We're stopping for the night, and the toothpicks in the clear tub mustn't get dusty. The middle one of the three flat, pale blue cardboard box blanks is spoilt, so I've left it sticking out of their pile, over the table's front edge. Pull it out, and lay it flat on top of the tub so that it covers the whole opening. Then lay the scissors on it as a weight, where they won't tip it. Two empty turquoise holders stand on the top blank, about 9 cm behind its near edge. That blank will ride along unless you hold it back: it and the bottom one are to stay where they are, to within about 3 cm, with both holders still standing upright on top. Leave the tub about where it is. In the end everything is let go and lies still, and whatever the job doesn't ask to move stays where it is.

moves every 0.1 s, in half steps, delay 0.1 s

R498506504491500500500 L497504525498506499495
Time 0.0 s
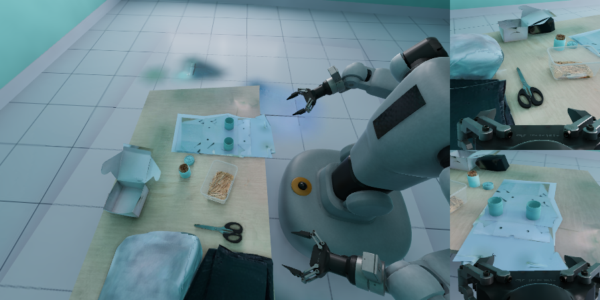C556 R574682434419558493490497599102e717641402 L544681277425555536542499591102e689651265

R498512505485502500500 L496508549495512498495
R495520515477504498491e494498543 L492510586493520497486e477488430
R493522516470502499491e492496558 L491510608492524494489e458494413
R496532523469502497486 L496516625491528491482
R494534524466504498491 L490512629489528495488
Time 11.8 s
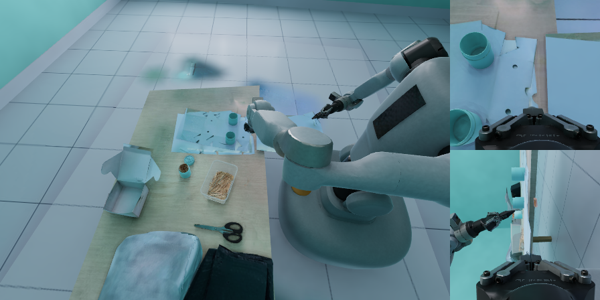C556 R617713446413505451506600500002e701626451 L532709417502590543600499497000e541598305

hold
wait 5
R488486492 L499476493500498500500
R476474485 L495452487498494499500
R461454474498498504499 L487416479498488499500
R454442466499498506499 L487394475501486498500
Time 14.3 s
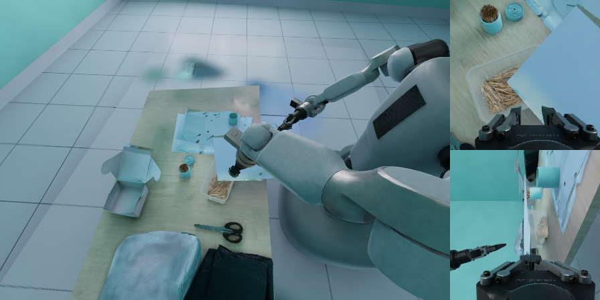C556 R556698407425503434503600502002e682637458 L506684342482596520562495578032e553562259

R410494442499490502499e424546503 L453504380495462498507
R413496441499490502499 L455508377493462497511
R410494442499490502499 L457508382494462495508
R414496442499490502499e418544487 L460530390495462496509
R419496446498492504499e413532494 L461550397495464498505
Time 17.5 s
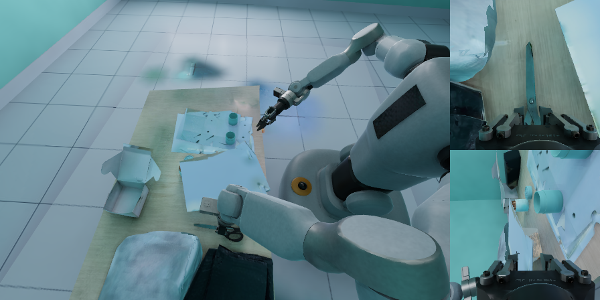C556 R536694414428525435522597513034e660619475 L492713299483599502515501599023e552578250

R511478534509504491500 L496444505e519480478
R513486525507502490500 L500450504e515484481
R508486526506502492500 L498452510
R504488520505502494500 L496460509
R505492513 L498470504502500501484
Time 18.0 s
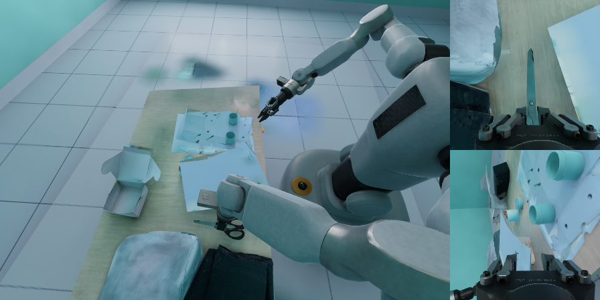C556 R538689422428535440530594518036e661605478 L491700300483598502515501599009e556572247

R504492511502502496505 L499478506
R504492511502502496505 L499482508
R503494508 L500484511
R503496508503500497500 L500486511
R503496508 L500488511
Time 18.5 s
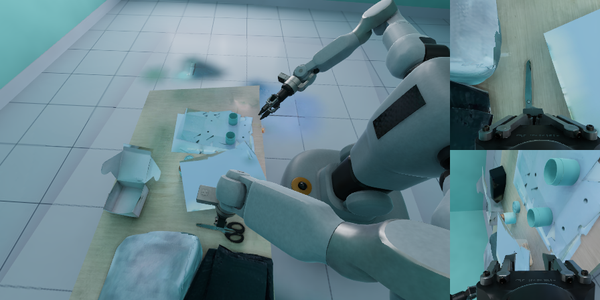C556 R539688425429538441533592520040e661600478 L491696301483598502515500599000e557570246

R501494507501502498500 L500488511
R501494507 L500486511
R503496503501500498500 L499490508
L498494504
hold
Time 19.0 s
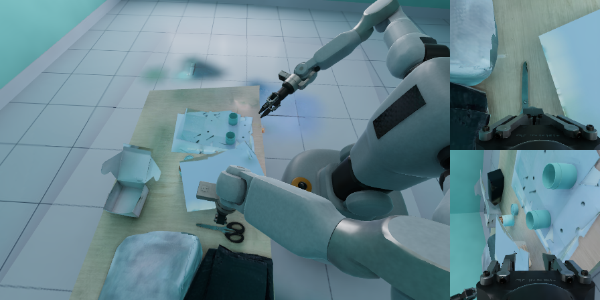C556 R539687427429540442535591521041e661597478 L491694303483598502515500599000e557569247

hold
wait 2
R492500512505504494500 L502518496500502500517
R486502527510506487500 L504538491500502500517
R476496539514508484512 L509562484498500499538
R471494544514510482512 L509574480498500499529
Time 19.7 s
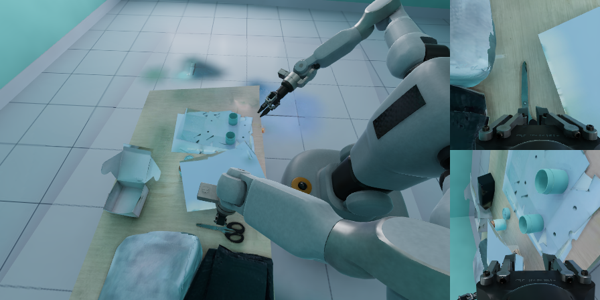C556 R539688429430546445541589523041e661595478 L491696303482598503517500599013e556570247

R474492534513508486508 L509564484501500498519
R471492540514510484510 L509564491501500498510
R469496550518512480508 L503570493500500500506
R469490534512508488506 L505558494
R466490537513510486510 L504546495
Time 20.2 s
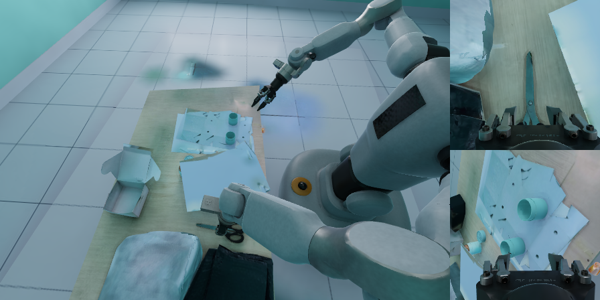C556 R533689442437567460559575531058e660597478 L492714300482598503517500599045e553579248

R465500552517514477509 L498540499
R451488559519516478515 L503534499
R448486558519516478510 L503524497
R446488557519516478514e433618479 L499514497500500500493
R444490556519516478509e412614471 L501510498498500499493
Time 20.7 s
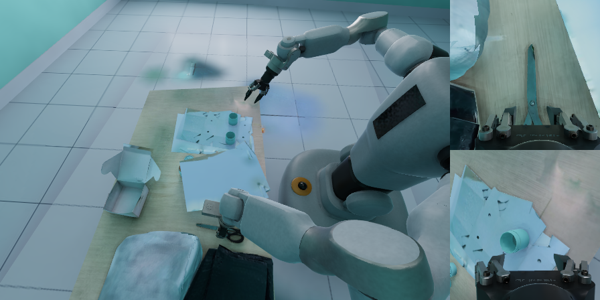C556 R528691456452586481579552534075e652613477 L492721300482598503517500599045e551583250

R438496549516516479513 L501506498498500499460
R436504546517516477509 L503504499500500500460
R432516535517514477511 L501504498500500500471
R429522527517512477507 L501504498500500500480
R445518515509510484505 L503504497500500500480
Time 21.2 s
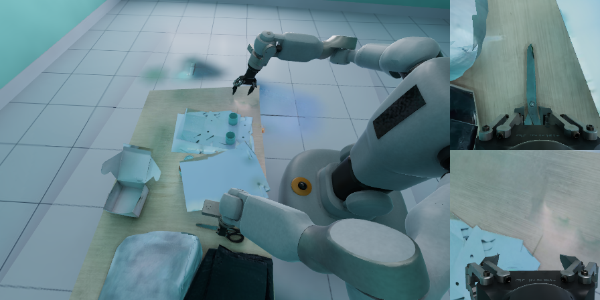C556 R515693470472596503592526530092e627631469 L492721300482598503517500599021e551583251

R445522510508510486506e411488473 L503488497500500500480
R443534518513510482505e399478466 L501472498
R440536512515508481500 L498462499
R441540513513508482500 L495446502
R444546512513510482500 L498436504
